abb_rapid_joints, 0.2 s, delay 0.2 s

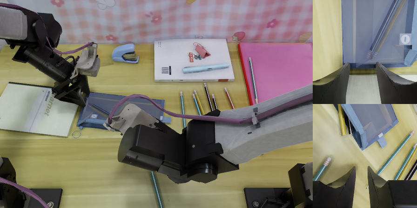R joints 84 89 44 -17 41 13, 137 -23 49, 69 28 -66, 68 -57 46, 19. L joints -7 103 60 -48 40 89, 286 190 23, -9 -64 -76, -99 11 2, 42. Camera -141 -5 590, 58 0 -82, 0 -100 0
T_ROB_R: MoveAbsJ [84.1,89.3,44.4,-16.8,41.2,12.8], vmax, fine, tool0;
T_ROB_R: g_MoveTo 18.6;
T_ROB_L: MoveAbsJ [-7.3,103.0,60.5,-47.5,40.3,89.0], vmax, fine, tool0;
T_ROB_L: g_MoveTo 42.0;

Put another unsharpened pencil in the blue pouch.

T_ROB_R: MoveAbsJ [83.2,62.8,33.0,-41.3,44.6,53.0], vmax, fine, tool0;
T_ROB_R: g_MoveTo 19.4;
T_ROB_L: MoveAbsJ [-7.5,104.9,57.8,-47.1,37.4,88.6], vmax, fine, tool0;
T_ROB_L: g_MoveTo 41.9;
